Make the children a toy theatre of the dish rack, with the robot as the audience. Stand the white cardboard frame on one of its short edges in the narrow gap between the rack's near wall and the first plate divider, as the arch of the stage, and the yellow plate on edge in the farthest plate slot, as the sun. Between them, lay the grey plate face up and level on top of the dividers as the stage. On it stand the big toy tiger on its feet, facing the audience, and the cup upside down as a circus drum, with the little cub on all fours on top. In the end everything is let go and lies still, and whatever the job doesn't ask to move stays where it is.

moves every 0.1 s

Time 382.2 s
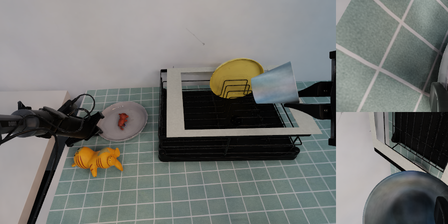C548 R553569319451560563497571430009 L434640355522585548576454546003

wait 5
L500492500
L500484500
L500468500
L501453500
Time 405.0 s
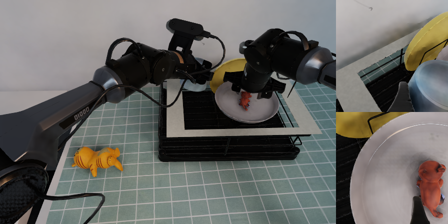C548 R554601359516589542592502460048 L515582363548555568581501442058

hold
R501509505
R502517509500499500500
R502517509
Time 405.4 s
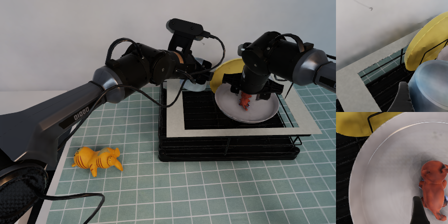C548 R553604360516589542592501461048 L515582363548555568581501442058

R502517510
R504516509
R505515509
R505514507500499500500
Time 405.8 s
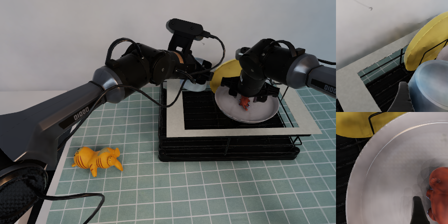C548 R554609362516589542592502461048 L515582363548555568581501442058

R504510505
R504508505500499500495
R504509505500499500495
R504510506
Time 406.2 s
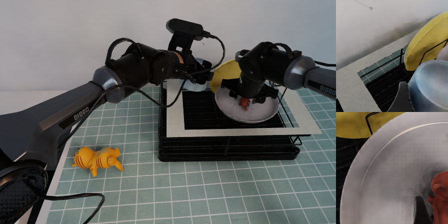C548 R554611363516590541592501461044 L515582363548555568581501442058

R503510506
R503508505
R503505504
R503503502
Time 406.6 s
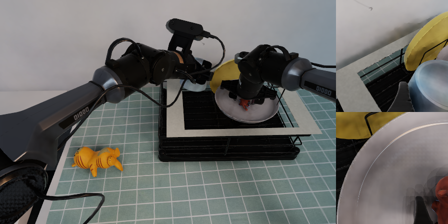C548 R554613364516590541592501461044 L515582363548555568581501442058

R503502502501499500495
R503502502501499500495
R503502501501500500495
R502502501501500500495
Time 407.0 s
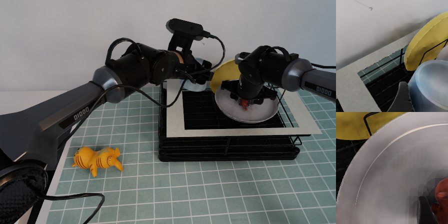C548 R555613365516589542592501462038 L515582363548555568581501442058

R501501501500500501495
R500499500500500501495
R500499500500500501495
R499499499500500501495
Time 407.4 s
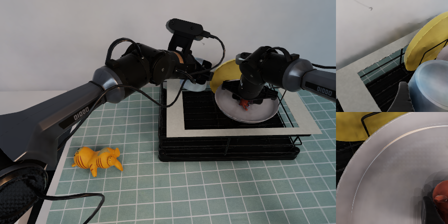C548 R556614365516589542592501462031 L515582363548555568581501442058

R499499500500500501495
R499499499500500500495
R499499499500500500495
R499499499500500500495
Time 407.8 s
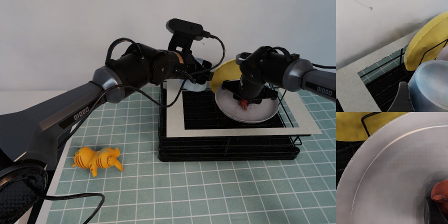C548 R556614365516589542592501462026 L515582363548555568581501442058

R499499499500500500495
R499499500500500500495
R499499500500500500495
R499499499500500500509
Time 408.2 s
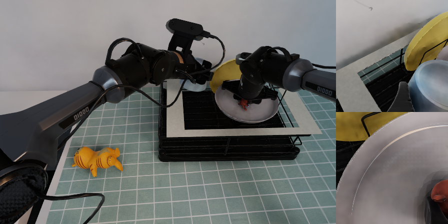C548 R556614365516589542592501462025 L515582363548555568581501442058

R499499500
hold
hold
R500490500 L508502494500502500500
R500481500 L516504487501503499500
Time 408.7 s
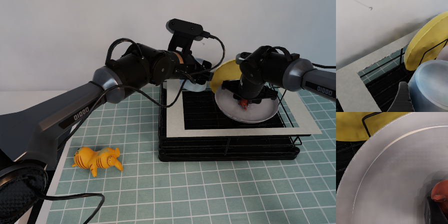C548 R555613365516589542592502462026 L516583363549555568581501442058

R507473499500497500500 L526508481501505499500
R514469498500494500500 L536509475502508498500
R517472498500494499500 L534508477502508498500
R527476498500491499500 L536508483502507498500
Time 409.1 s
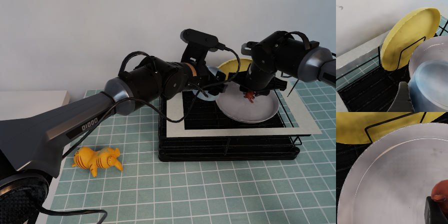C548 R558604364513589543594502467026 L525585356555552565577500436058

R535479496500488499500 L540508488502507499500
R539482495500486499500 L542510492501506499500
R540484496501484498500 L545512497501506500500
R539484497501483499500 L547512501501506499500
